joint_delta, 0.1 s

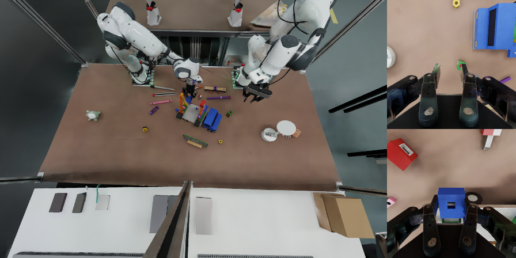R joints 26 29 42 -120 -50 131 -52, 259 -24 80, 24 -11 -96, 41 91 0, 44. L joints -64 -32 39 -134 22 119 -12, 451 368 365, 19 -8 -98, -42 -91 0, 32. Camera 877 25 1053, -31 0 -95, -2 100 0

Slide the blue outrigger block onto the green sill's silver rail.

R486496496497500507485460
